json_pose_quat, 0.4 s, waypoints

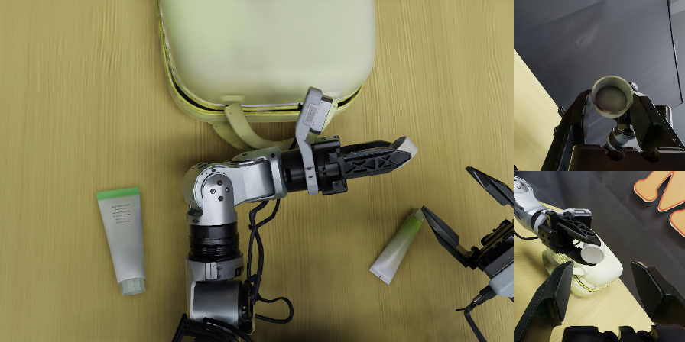R 265 -123 275, 72 69 -8, 59 -55 59, 57. L 315 -77 248, 11 -93 36, -44 27 86, 37. Camera 148 200 841, 23 -18 -96, -1 -98 19
{"right": {"position": [0.265, -0.123, 0.275], "rotation": [0.042, -0.563, -0.472, -0.677], "gripper": 0.057}, "left": {"position": [0.315, -0.077, 0.248], "rotation": [0.794, 0.561, -0.082, 0.218], "gripper": 0.037}}

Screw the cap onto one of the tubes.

{"right": {"position": [0.277, -0.101, 0.271], "rotation": [0.046, -0.552, -0.481, -0.680], "gripper": 0.056}, "left": {"position": [0.316, -0.064, 0.267], "rotation": [0.875, 0.449, -0.026, 0.177], "gripper": 0.000}}
